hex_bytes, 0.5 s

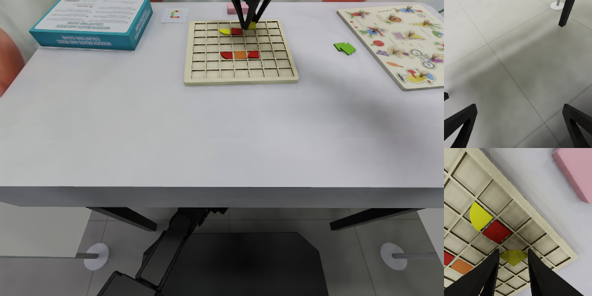R 60 240 460, 0 100 0, 68 0 73, 33. L -19 651 227, 37 63 68, 83 12 -55, 99. Base. Camera 274, -1 87 49, 100 1 0

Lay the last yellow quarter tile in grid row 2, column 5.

82281681980481680EBA080080080080080080002D800800800
